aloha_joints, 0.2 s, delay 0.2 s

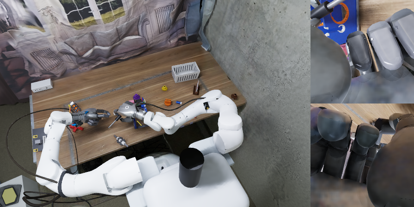R joints 5 -33 -106 -126 -33 -58 1, 456 163 162, 32 31 -89, -87 -28 -41, 15, tips -45 -153 229, -44 -177 229, -8 -128 156, 13 -124 144, 20 -139 139. L joints 22 69 46 -84 -40 9 -57, 476 231 168, -54 -79 -30, 60 -12 -79, 68, tips -64 134 228, -62 213 227, -16 144 139, 0 148 130, 17 150 127. Camera -195 170 1238, 52 -19 -83, -34 -94 0
[0.386, 1.209, 0.805, -1.458, -0.706, 0.158, -0.990, 0.72, -0.064, 0.134, 0.228, -0.062, 0.213, 0.227, -0.016, 0.144, 0.139, 0.000, 0.148, 0.130, 0.017, 0.150, 0.127, 0.088, -0.579, -1.846, -2.193, -0.570, -1.012, 0.023, 0.16, -0.045, -0.153, 0.229, -0.044, -0.177, 0.229, -0.008, -0.128, 0.156, 0.013, -0.124, 0.144, 0.020, -0.139, 0.139]

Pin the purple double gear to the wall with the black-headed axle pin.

[0.284, 1.128, 0.826, -1.453, -0.563, 0.148, -1.026, 1.00, -0.070, 0.123, 0.226, -0.070, 0.230, 0.222, -0.016, 0.144, 0.139, 0.000, 0.148, 0.130, 0.017, 0.150, 0.127, -0.002, -0.867, -1.718, -2.299, -0.428, -0.785, -0.153, 0.00, -0.045, -0.153, 0.229, -0.044, -0.177, 0.229, -0.008, -0.128, 0.156, 0.013, -0.124, 0.144, 0.020, -0.139, 0.139]
